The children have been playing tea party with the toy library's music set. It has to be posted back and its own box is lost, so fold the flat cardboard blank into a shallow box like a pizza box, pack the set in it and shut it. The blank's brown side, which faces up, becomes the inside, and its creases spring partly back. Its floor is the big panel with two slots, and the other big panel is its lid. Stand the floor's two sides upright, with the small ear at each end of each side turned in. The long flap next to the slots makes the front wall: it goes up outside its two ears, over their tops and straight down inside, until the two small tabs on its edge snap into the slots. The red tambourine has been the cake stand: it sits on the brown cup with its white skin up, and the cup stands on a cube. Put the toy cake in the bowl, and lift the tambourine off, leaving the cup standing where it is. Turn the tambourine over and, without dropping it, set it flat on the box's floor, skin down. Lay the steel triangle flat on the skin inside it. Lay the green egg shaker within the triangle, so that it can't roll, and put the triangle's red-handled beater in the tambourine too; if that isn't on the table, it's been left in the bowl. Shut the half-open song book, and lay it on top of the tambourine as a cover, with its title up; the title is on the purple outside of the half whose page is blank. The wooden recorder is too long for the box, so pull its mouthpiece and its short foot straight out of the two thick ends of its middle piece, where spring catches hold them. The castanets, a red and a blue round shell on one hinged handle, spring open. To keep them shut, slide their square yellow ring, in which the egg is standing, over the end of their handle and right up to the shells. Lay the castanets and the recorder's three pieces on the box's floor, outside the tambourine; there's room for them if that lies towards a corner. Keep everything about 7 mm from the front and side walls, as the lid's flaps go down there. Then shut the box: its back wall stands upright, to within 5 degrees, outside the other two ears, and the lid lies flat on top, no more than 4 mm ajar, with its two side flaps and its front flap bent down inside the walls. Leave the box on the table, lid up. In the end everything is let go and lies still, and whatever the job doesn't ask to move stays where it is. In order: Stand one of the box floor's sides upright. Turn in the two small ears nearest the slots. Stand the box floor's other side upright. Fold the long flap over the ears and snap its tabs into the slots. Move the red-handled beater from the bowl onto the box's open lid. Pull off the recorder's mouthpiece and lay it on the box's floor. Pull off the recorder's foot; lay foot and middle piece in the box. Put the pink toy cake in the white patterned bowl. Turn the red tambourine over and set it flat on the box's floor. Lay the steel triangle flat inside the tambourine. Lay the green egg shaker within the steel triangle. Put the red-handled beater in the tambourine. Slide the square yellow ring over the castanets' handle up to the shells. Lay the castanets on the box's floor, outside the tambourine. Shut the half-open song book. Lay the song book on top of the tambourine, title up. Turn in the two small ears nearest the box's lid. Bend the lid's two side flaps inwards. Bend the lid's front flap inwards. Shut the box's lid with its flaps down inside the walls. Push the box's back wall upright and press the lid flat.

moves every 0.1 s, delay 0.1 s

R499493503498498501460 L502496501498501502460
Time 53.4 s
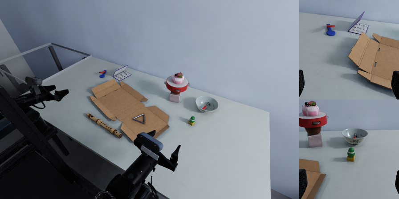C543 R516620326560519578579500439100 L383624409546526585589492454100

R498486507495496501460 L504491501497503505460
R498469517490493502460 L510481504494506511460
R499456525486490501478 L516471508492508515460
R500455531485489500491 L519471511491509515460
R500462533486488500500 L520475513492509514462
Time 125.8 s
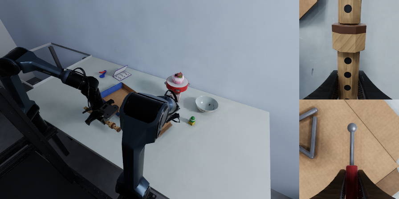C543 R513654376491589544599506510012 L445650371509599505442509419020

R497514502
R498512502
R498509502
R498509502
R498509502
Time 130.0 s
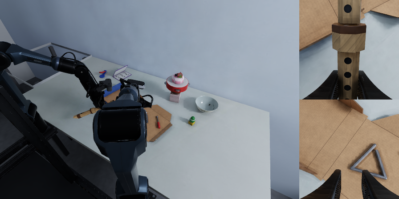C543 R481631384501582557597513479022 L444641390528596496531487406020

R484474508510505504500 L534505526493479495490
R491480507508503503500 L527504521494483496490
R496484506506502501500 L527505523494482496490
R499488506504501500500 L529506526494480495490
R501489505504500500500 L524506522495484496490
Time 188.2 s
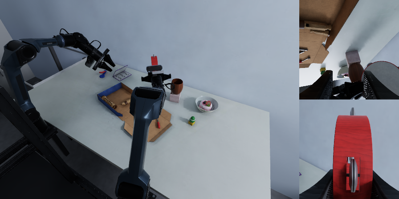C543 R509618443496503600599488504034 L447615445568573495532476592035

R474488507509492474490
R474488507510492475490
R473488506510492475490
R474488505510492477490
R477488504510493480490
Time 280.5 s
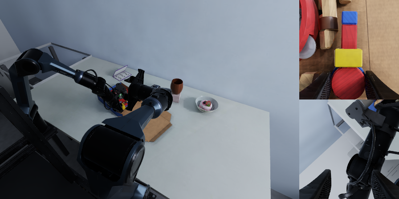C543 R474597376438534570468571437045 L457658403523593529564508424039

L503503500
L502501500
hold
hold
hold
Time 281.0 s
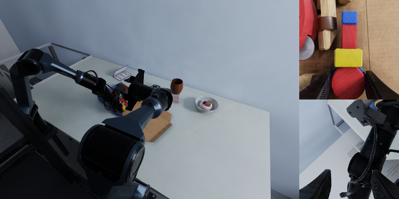C543 R474597376438534570468571437045 L457659403524592530564508424039

hold
hold
hold
hold
hold
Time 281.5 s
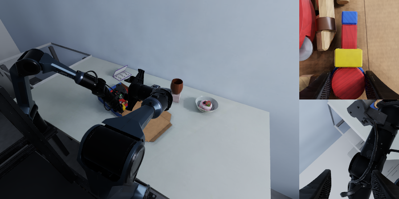C543 R474597376438534570468571437045 L458659403525592529564507423039

hold
L500500500500500500514
L500500500500500500509
L500496500500500500505
L500493500
L501481500
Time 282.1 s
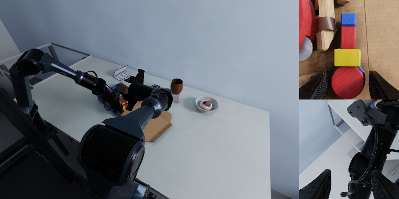C543 R474597376438534570468571437045 L458659403525592529564507423047

L501469500
L504460508499499499500
L507457516499498498500
L509467528499497497500
L509478539498496497500
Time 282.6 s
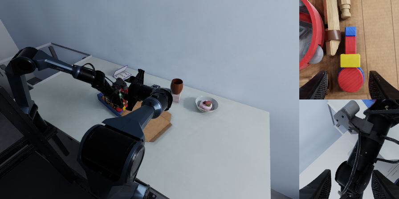C543 R474597376438534570468571437045 L460647407526592530563507423047

L510486542498496498500
L508492543498497498500
L506495543498497498500
L505495544499498498500
L504495533499498498500
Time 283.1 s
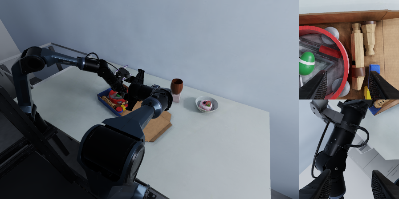C543 R474597376438534570468571437045 L463644424528591530567504425047

L503495533499498498500
L501495537499498497500
L501494542499498497500
L499495534499498497500
L498495533499498497500
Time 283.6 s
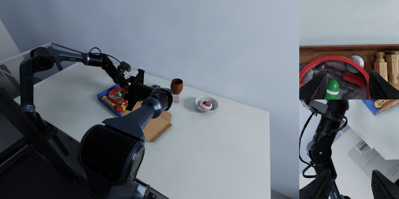C543 R474597376438534570468571437045 L464643439530590531568502427047

L497495536500498497500
L496494542500499497500
L496494534500499497500
L493494534500499497500
L492494536501498497500
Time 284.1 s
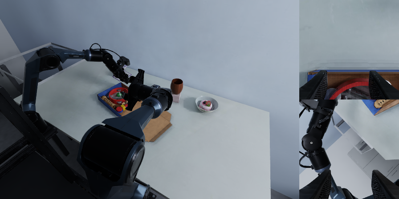C543 R474597376438534570468571437045 L462642453533589533569501428047

L492494540501499496500
L492494532501498497500
L490494533501499497500
L488494535501499497500
L487493539502499496500
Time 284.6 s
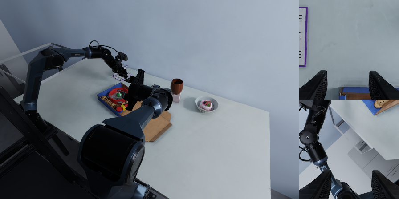C543 R474597376438534570468571437045 L459641467535587535570501429047

L488494531501499497500
L487494529501499497500
L488494527501499497500
L489493525501499497500
L490494523501499497500
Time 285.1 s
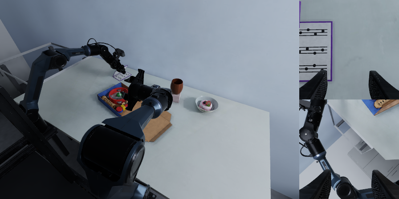C543 R474597376438534570468571437045 L453640480537585538571501430047

L491494519
L494495514
L495495511500500498500
L495495510
L495495509501500498500
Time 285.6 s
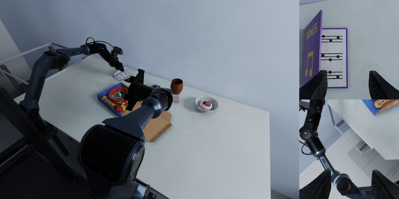C543 R474597376438534570468571437045 L451640485538584540571501430047

L495495510
L496494510
L497494509
L498495506
L499495504
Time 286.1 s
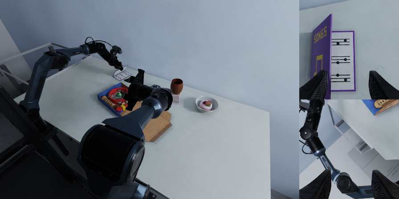C543 R474597376438534570468571437045 L449640488538583541571502430047

L499495502
L500495502
L500496502
L500496502
L499496501
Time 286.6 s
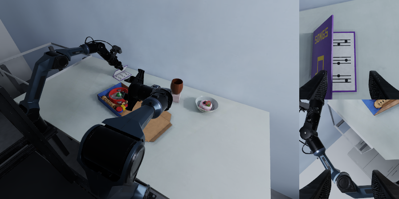C543 R474597376438534570468571437045 L449639489539583540571501430047

L499498501
hold
hold
hold
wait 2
L502500500501499499540
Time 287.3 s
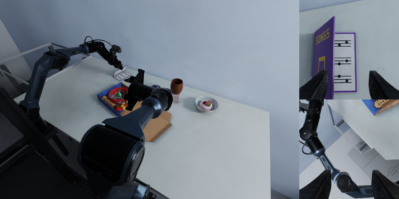C543 R474597376438534570468571437045 L449639489539583540571500430047

L503501500501499499540
L506504501501499499538
L507506501501499500519
L509509501501498500507
L511511501
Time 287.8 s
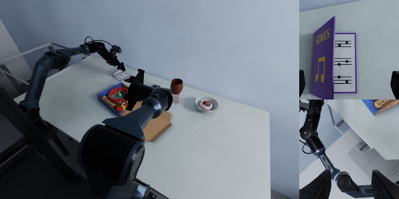C543 R474597376438534570468571437045 L449641489539583540572499431099

L514513502
L515515503
L515519502
L513521502
L512521501
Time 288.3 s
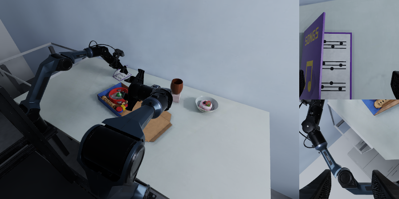C543 R474597376438534570468571437045 L453648489538583540573499431099

L510521500
L509522498
L508525496
L508525495
L507524495
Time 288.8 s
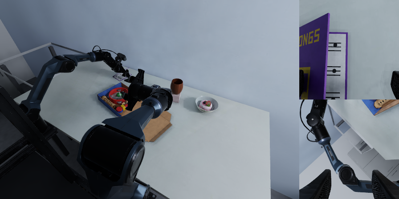C543 R474597376438534570468571437045 L456655489539582542573500432099

L505518496
L504513497
L501504499
L499497500
L492492505
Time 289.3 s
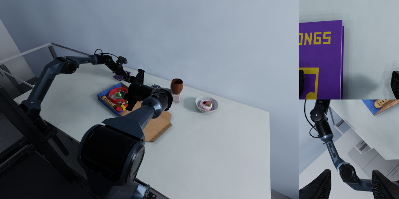C543 R474597376438534570468571437045 L457659489539582541573500432099

L485487511501500500500
L482487513
L482486515
L487487513
L491489509
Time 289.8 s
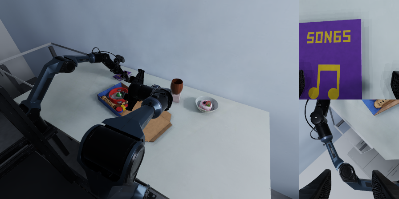C543 R474597376438534570468571437045 L450658493538583541573500432099

L493491507
L495494504
L495493504
L494494505
L494493506
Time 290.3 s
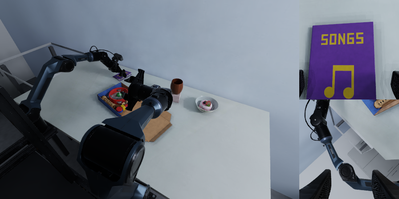C543 R474597376438534570468571437045 L448656495539583541573500432099

L495493505
L498495503
L499497501
L500498500
hold
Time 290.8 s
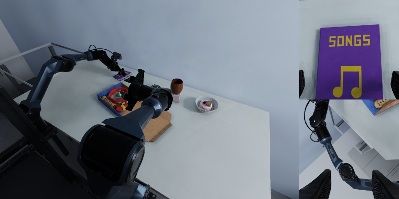C543 R474597376438534570468571437045 L447655497539582542573500432099

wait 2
L499499503
L497500507500500501500
L495502512
L493506514
L493509511
L496511508
L499511506
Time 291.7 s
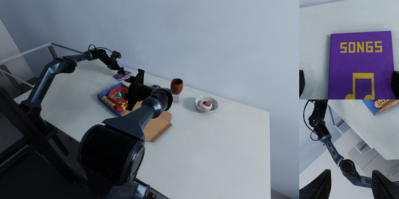C543 R474597376438534570468571437045 L445656502539582542573500432099

L501511505499500502500
L501510504
L501510503
L500510502
L500509502
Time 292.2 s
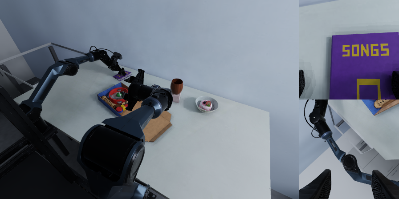C543 R474597376438534570468571437045 L446658503539583541573500431099

L499508501
L499507501
L498505501
L498505501
L499504501
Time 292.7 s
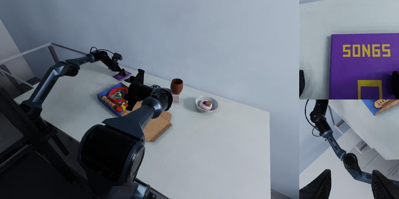C543 R474597376438534570468571437045 L446660503538583541573500431099

L499504501
L499504501
L499503500
hold
hold
hold
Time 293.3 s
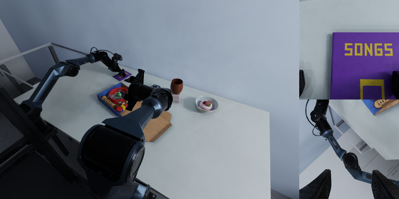C543 R474597376438534570468571437045 L445661503537583541573501432099

hold
L501496500
L502493499
L508492495501500499500
L513490491
L517491488502500498500
L519492488502501498500
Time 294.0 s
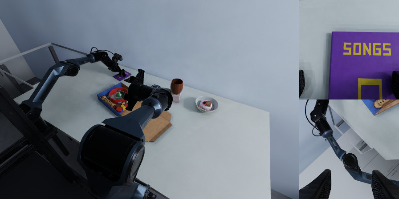C543 R474597376438534570468571437045 L446660502537583541574501433099

L514493492
L509494496
L504498498
L503501499
L503501499
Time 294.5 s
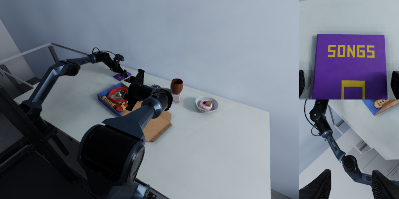C543 R474597376438534570468571437045 L450661500538583542574501432099

L504502499
L504504498
L504505498
L504506498
L504506498
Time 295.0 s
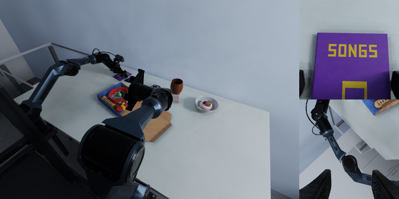C543 R474597376438534570468571437045 L449662501538582543574501433099

L504505497
L504504497
L504503497
L504503497
L504503497
L504503497
L504502497
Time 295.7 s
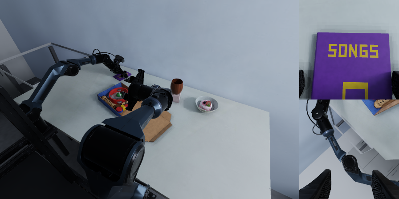C543 R474597376438534570468571437045 L450662501538582543574501433099

L504502497
L503502498
L502501498
hold
hold
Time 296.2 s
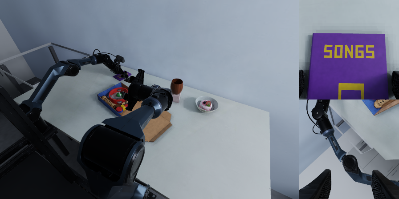C543 R474597376438534570468571437045 L451663500539582543573501432099

hold
L500501500500499500475
L500501500500499500475
L499501500499499500486
L499501501499500500488
L499501501500500500488
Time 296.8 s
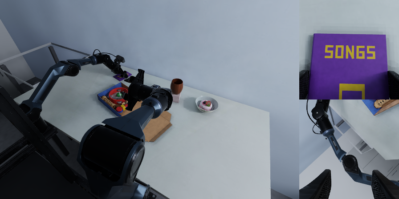C543 R474597376438534570468571437045 L451663500539582543573501432086

L499500500500500500488
L498496499
L497491498
L491480494
L486469490
L487461480501499500490
L491454473
L499458470503499499490
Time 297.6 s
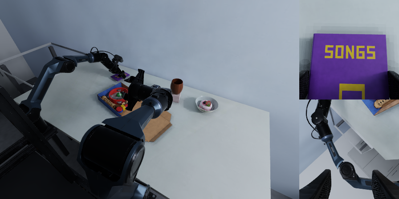C543 R474597376438534570468571437045 L446657492537584539574500432086

L510466466504499499490
L515474467503499500490
L515479465503500500490
L513480465503500499490
L512480464504500499490
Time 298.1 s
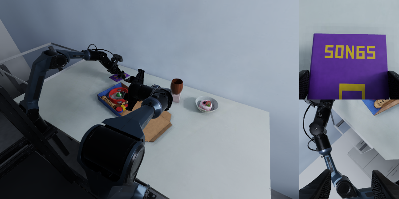C543 R474597376438534570468571437045 L450651478535585539574500433086

L512480463504500498490
L511480462504500498490
L510481462504500497490
L508481462504501497490
L506482461504501497490
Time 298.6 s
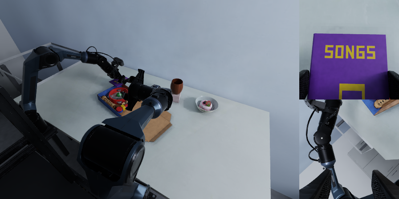C543 R474597376438534570468571437045 L453648458534585539574501432086

L506483461504502497490
L505484475504501497490
L503485479504502496490
L502486481503501496490
L501487480503502496490
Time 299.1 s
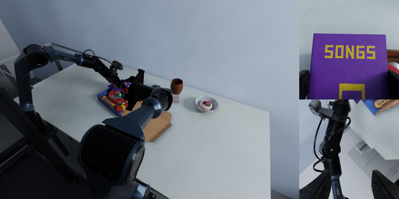C543 R474597376438534570468571437045 L454646446535585539573502431086

L503487481503502496490
L503487485503502496490
L503487490503501497490
L503487493503501497490
L502488494503501497490
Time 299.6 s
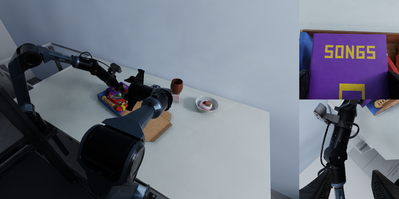C543 R474597376438534570468571437045 L453645438537584539572501430086

L502488493503501497490
L502489493503501497490
L502489493503502497490
L503488496503502497490
L503488499503501497490
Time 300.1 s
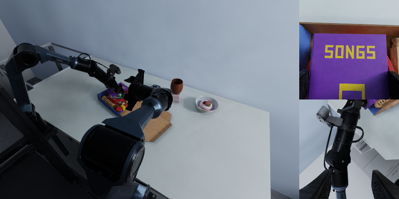C543 R474597376438534570468571437045 L453645434537584539571501430086

L504488501503501497490
L503489502503501497490
L503489502503501497490
L503489502503501497490
L503491502502501497490
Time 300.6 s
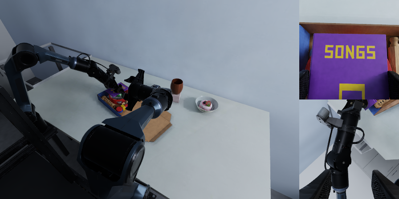C543 R474597376438534570468571437045 L453644434538584540571501430086

L502494501
L501498501
hold
hold
hold
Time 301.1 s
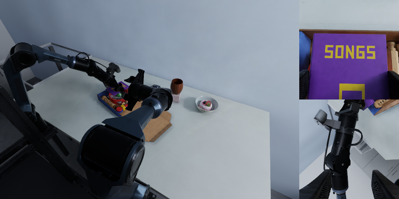C543 R474597376438534570468571437045 L454642434540582541570501429086

L500504500
L500509501500499501490
L500515501
L500520501500498502490
L500522500
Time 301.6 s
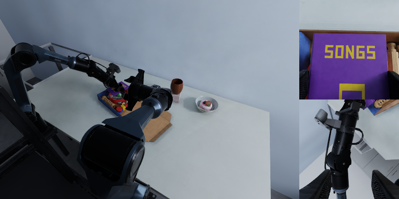C543 R474597376438534570468571437045 L454644435540582541571501430086

L500518499
L500515499
L501514499
L501514499
L500515498
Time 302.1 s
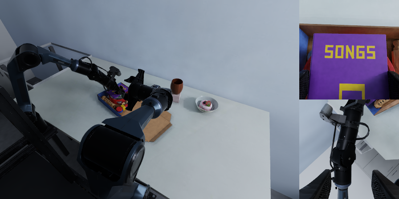C543 R474597376438534570468571437045 L454648435539582542572501430086

L500513498
L500512498
L500511498
L500510498
L500508498
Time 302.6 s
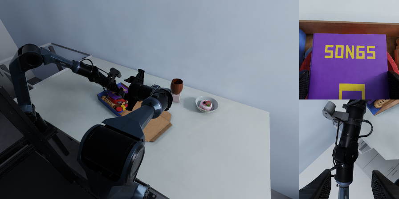C543 R474597376438534570468571437045 L454651435540582542572501430086

L500507498
L500507498
L500507498
L500505499
L500503499
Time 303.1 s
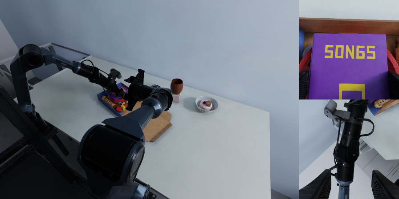C543 R474597376438534570468571437045 L454653435539582542571502430086

hold
hold
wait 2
R501502504501499498460 L499500500500500501514
R502503509501497495460 L499500501500500501509
R507507519503494489468 L499497501500500500505
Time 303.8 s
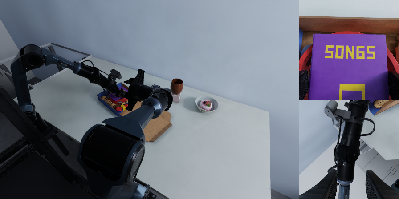C543 R474597377438535570469571437012 L454653435539582542571502430096

R510510527504491484488 L499494501
R512515533505489480500 L499483500
R513518535506488478500 L499472499500500501500
R514521536506488478500 L501465493500503503500
R515523537506488477500 L503464486500507505500
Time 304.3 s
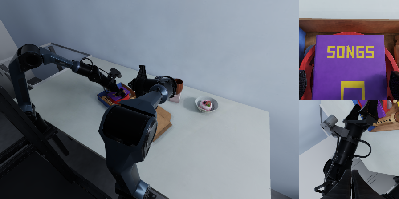C543 R480603389438546563495579438000 L454648434538583541570504429095

R511516526505491484500 L503475488500506505500
R510517525505491484500 L503482481499510507500
R511520528506490483500 L503486475499514509500
R508516523505492486500 L503488478499512507500
R510519524505491485500 L503490475499513507500
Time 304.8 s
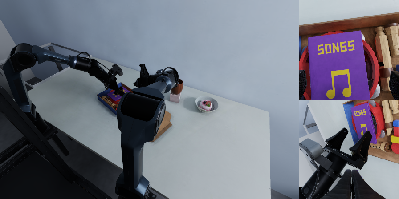C543 R484611399440555558518580443000 L455642427535586536559510420095

R511522527505490484500 L504492472498515508500
R509518523505491486500 L503493477498513507500
R509522523505490485500 L503495474498514507500
R510525526505489484500 L502498471497516508500
R508520523505491486500 L502498474497514507500
